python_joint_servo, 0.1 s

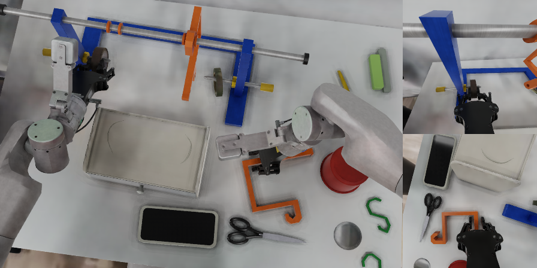R joints 74 36 -102 -89 23 25 52, 372 -74 18, -10 33 -94, 95 30 0, 28. L joints 1 40 12 -106 -54 34 22, 519 292 73, 84 -6 -54, -3 -100 6, 18. Camera 129 14 1100, 25 3 -97, 13 -99 0
right.servo_j([1.296, 0.627, -1.775, -1.559, 0.409, 0.429, 0.909])
right.gripper.move(0.028)
left.servo_j([0.014, 0.704, 0.208, -1.854, -0.949, 0.591, 0.386])
left.gripper.move(0.018)

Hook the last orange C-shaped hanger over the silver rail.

right.servo_j([1.293, 0.623, -1.779, -1.552, 0.406, 0.430, 0.909])
right.gripper.move(0.000)
left.gripper.move(0.000)
